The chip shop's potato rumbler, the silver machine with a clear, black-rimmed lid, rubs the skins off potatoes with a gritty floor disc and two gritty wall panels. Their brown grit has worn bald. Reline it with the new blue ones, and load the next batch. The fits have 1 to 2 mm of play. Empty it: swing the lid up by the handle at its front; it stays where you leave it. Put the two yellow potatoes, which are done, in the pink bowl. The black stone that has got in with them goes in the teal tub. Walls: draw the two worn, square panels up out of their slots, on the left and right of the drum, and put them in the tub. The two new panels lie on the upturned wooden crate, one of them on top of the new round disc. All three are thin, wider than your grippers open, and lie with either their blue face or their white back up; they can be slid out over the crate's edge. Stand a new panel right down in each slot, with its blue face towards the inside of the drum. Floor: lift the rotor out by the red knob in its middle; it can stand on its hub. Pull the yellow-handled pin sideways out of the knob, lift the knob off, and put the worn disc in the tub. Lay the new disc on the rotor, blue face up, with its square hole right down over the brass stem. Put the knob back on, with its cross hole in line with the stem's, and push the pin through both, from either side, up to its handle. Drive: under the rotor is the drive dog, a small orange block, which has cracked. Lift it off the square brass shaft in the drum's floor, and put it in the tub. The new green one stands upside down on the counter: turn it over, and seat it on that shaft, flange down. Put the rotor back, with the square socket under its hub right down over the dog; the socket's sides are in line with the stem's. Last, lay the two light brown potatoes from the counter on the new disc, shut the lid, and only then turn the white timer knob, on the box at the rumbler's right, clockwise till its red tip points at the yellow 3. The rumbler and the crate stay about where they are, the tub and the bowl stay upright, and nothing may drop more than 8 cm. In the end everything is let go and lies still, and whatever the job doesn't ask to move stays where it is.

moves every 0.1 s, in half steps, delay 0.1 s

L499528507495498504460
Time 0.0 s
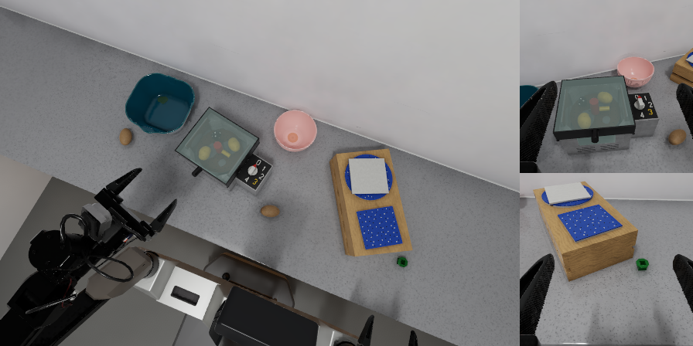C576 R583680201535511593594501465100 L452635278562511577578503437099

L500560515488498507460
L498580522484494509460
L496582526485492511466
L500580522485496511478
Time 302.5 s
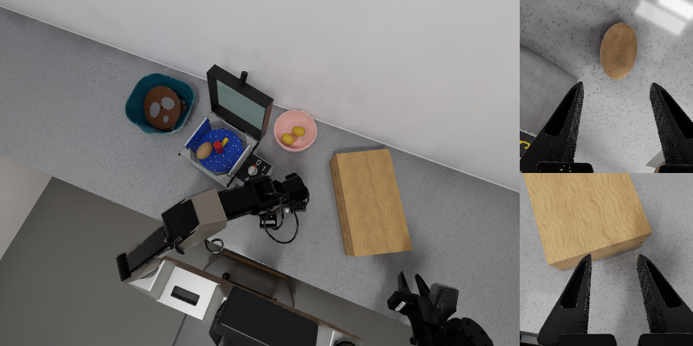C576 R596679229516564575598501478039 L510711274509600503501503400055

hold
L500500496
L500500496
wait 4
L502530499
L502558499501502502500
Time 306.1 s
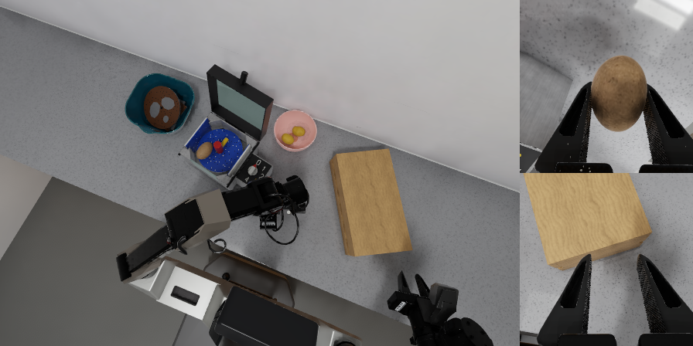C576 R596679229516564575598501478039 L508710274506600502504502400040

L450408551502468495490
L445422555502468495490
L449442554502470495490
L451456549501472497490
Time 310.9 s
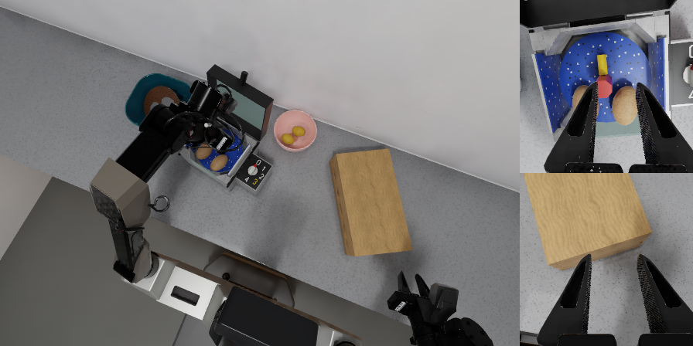C576 R596679229516564575598501478039 L478674326529587539576504436032

L522438547532494474500
L520438548530492474500
L522440547530494474500
L523442551530494474500
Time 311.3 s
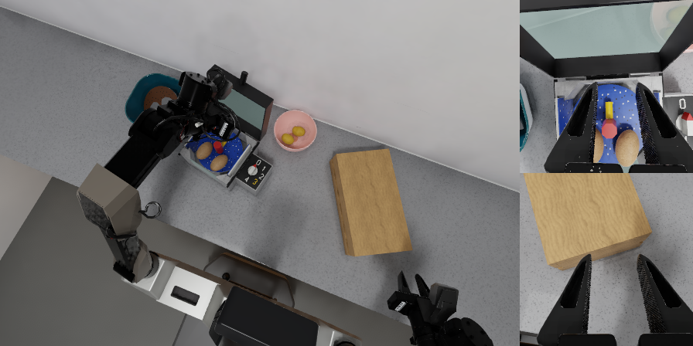C576 R596679229516564575598501478039 L483662336541570558580503440032

L523448551530494474500
L525452555530494474500
L516472539521496483500
L509488522511498491500
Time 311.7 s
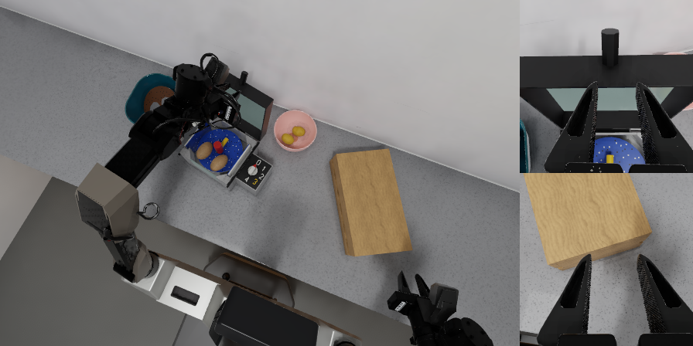C576 R596679229516564575598501478039 L488652346549549572582502443032

L505496513505498496500
L505494513507498495500
L508496514506498493500
L508496514506498493500
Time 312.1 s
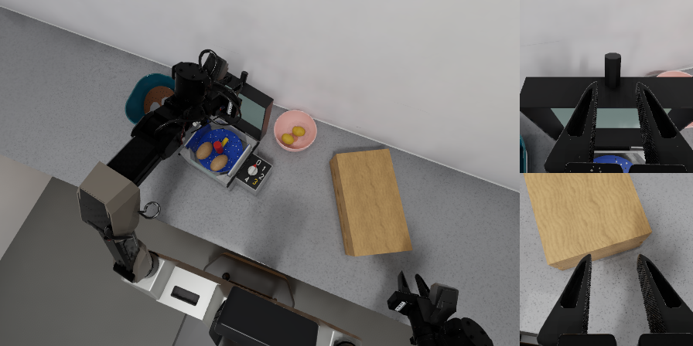C576 R596679229516564575598501478039 L489650348550544575583500444032

L505500511
L502504504
L501502502
hold
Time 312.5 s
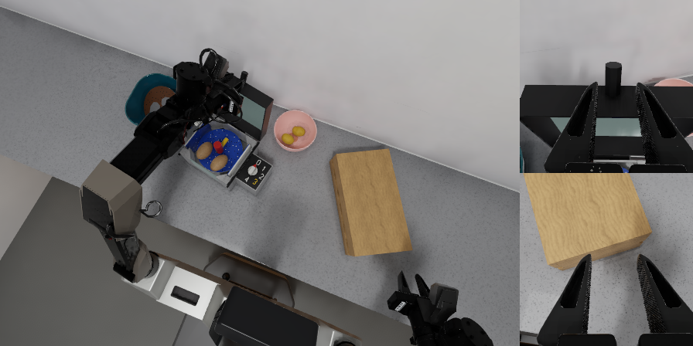C576 R596679229516564575598501478039 L490650349551542575583500444032

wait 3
L507508512
L515518526
L521526535
L522530536
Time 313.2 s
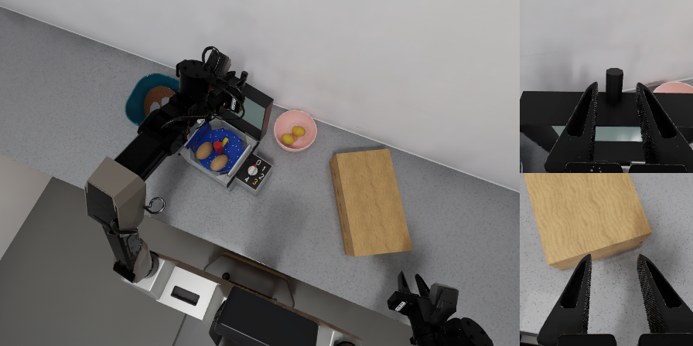C576 R596679229516564575598501478039 L492652353551541576583500444032

L520528533
L518526527
L511518517
L505510507
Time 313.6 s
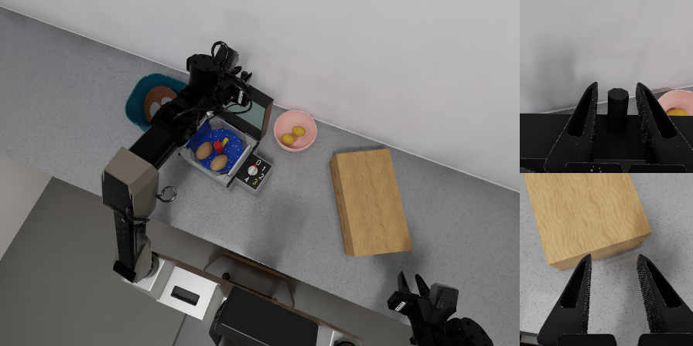C576 R596679229516564575598501478039 L495655358550542576583500445032

L503504501499500503467
L502500499499500503467
L502498499500500500482
L500496500502500499484
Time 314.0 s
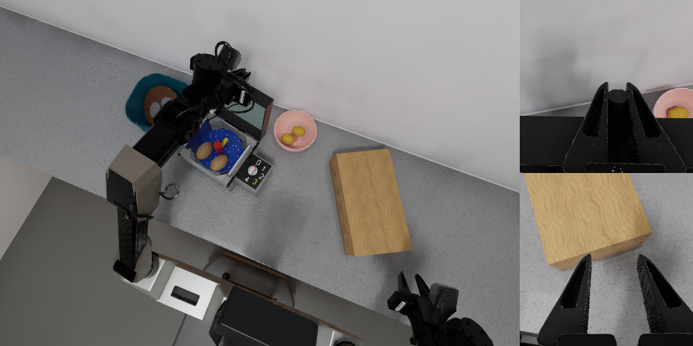C576 R596679229516564575598501478039 L495657358550543575583500445016

L500498500500500500484
L500498500500500500484
L484492476493500505490
L467484451487500510490
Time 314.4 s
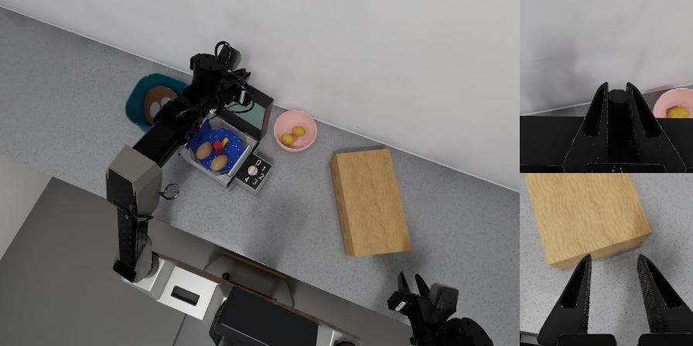C576 R596679229516564575598501478039 L495657358550544575583500445016

L470486454488500507490
L466488449486500508490
L460490441485500511490
L456490436483500511490
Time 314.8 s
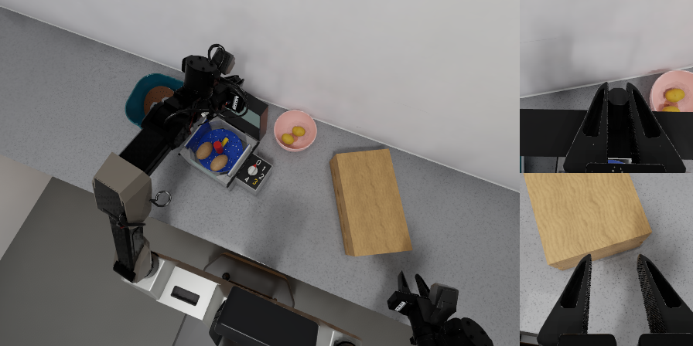C576 R596679229516564575598501478039 L489654349547553571583500445016

L457496433483500511490
L455500430481500512490
L456502432483500511490
L457510433483502511490
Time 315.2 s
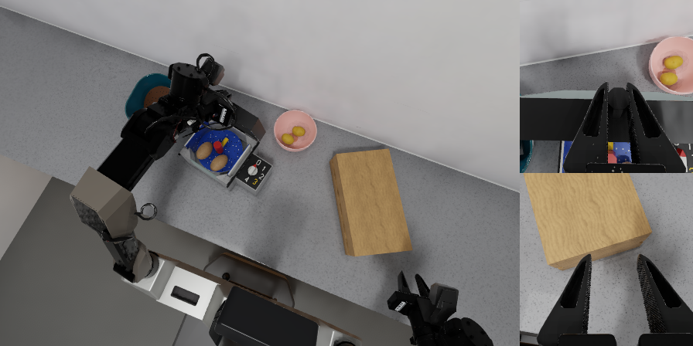C576 R596679229516564575598501478039 L481655338542563565584500445016

L455516430481502512490
L457518433481502512490
L457524433485500511490
L457532433487500510490
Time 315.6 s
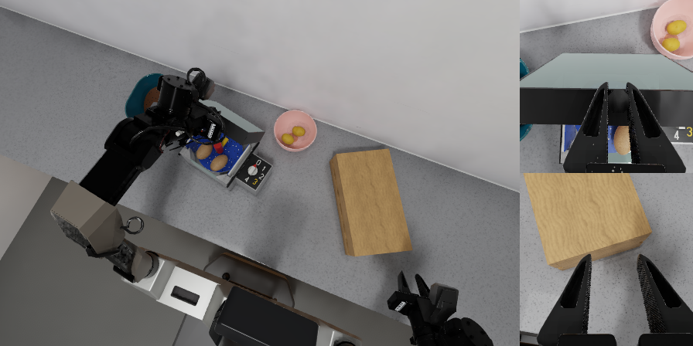C576 R596679229516564575598501478039 L475658328539571559583500445016

L457534433486500508490
L460540436492502506490
L460548436496502502490
L461550438
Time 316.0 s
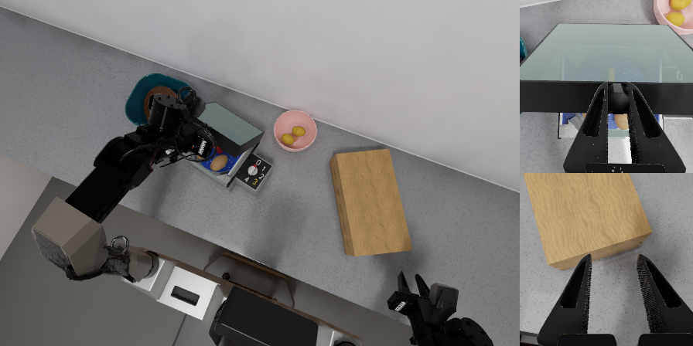C576 R596679229516564575598501478039 L469663319538572558583500445016

L459556439496500502490
L464558444
L464562444496500502490
L468568448
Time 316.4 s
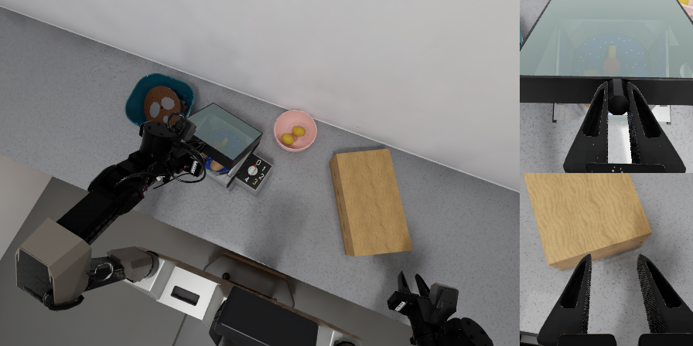C576 R596679229516564575598501478039 L463672311540570560583500445016

L468576450496500502490
L470576454495500504490
L475580461493500505490
L480576467493500503490
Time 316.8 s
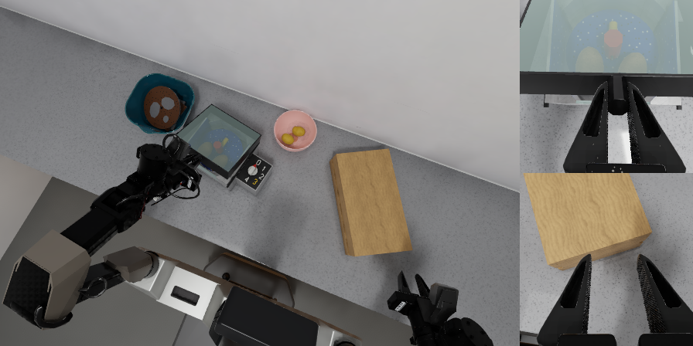C576 R596679229516564575598501478039 L459681305541567562583500445016

L484572472493500503490
L486564478493502505490
L490548482493502505490
L492544486492500506490
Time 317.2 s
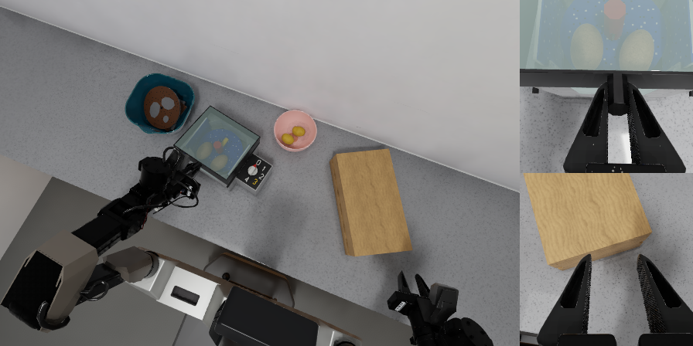C576 R596679229516564575598501478039 L458690302541566563583500445016

L493542488493500505490
L494540490493500505490
L494538492493500503490
L494534492493500503490
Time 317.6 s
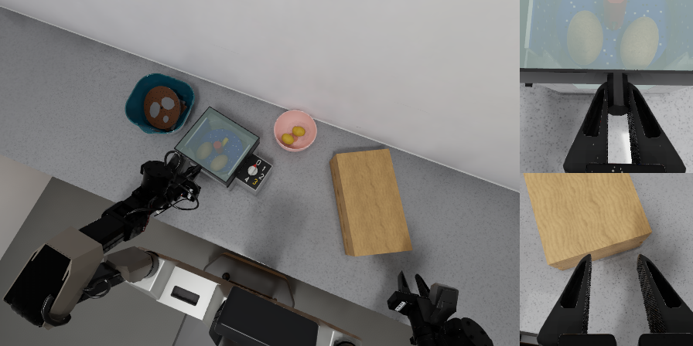C576 R596679229516564575598501478039 L457694301541566562583500445016

L497532493493500503490
L497532493495500504490
L497526493495500504490
L496520495494500502490
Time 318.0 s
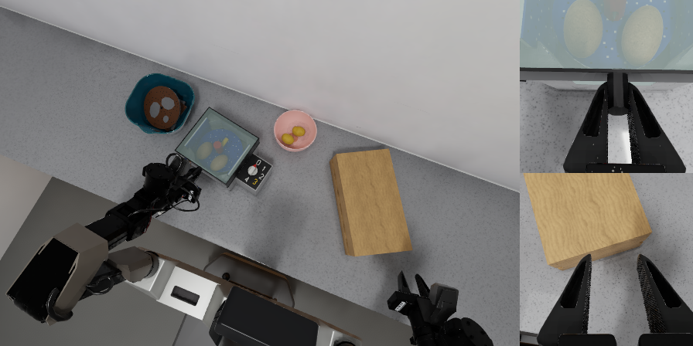C576 R596679229516564575598501478039 L457696301541567562583500445016

L497516497494500502516
L498518494493500503516
L498516494495500504513
L498508496
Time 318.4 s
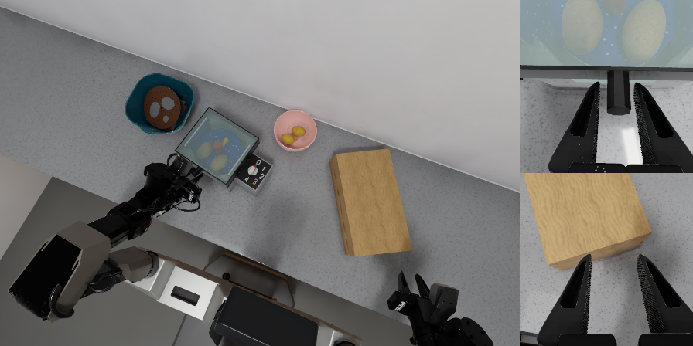C576 R596679229516564575598501478039 L456698300540568561584500445031

hold
hold
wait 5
L491476484
L481452471
